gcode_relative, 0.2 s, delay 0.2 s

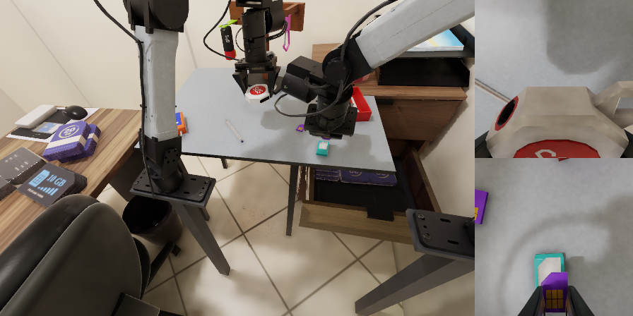R 208 -49 47, 43 -6 -90, -10 -99 2, 17. L 300 148 105, -19 -5 -98, -5 -100 6, 72. Camera -241 4 438, 62 29 -73, 28 -95 -14

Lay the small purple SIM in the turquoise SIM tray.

T1 G91 G1 X0.2 Y-0.4 Z-6.9 A-0.5 B0.1 C-0.1 S11.6
T2 G91 G1 X0.0 Y0.0 Z0.0 A0.0 B0.0 C0.0 S30.6
